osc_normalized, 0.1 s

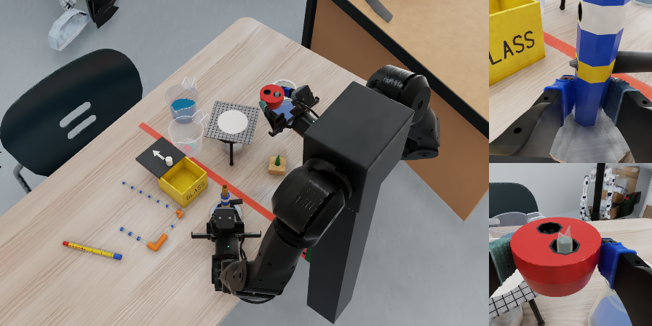R 315 -204 178, 99 -15 -3, -15 -99 0, 62. L 256 57 35, 63 -75 -20, -77 -64 0, 22. Camera -186 544 1206, 35 -44 -83, -78 -63 1

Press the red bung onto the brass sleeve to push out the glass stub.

[0.015, -0.096, -0.019, 0.010, 0.004, -0.119, 0.54, 0.000, 0.000, 0.000, 0.000, 0.000, 0.000, 1.00]
